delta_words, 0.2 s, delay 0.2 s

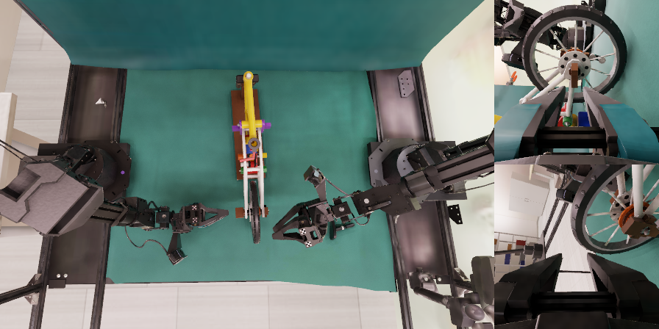R 84 634 -24, -90 32 -31, 17 90 41, 29. L -50 708 22, 100 2 7, -1 100 -4, 20. Camera 793, 2 97 22, 100 -2 0

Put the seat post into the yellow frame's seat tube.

R right 20 up 11 near 24 tipnear 11 cw 1 tipright 13 L left 2 up 1 tipaway 0 open 1
